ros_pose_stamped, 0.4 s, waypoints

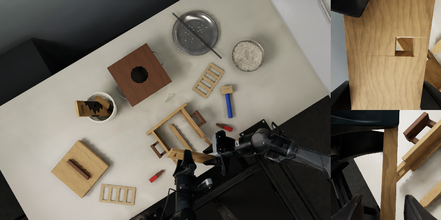R 114 -53 182, 12 77 -63, 74 -49 -46, 37. L 158 18 185, 74 -48 -46, -22 47 -85, 60. Camera 247 52 1331, 8 -5 -100, -52 -86 0
right_pose: {position: {x: 0.1143, y: -0.0526, z: 0.1825}, orientation: {x: -0.833, y: -0.347, z: -0.223, w: 0.369}}
right_gripper: {position: 0.0366}
left_pose: {position: {x: 0.1577, y: 0.0179, z: 0.1855}, orientation: {x: -0.299, y: 0.801, z: -0.417, w: 0.308}}
left_gripper: {position: 0.0600}

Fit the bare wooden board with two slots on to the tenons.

right_pose: {position: {x: 0.1162, y: -0.0472, z: 0.1748}, orientation: {x: -0.837, y: -0.347, z: -0.216, w: 0.365}}
right_gripper: {position: 0.0048}
left_pose: {position: {x: 0.1577, y: 0.0179, z: 0.1854}, orientation: {x: -0.299, y: 0.801, z: -0.417, w: 0.308}}
left_gripper: {position: 0.0495}
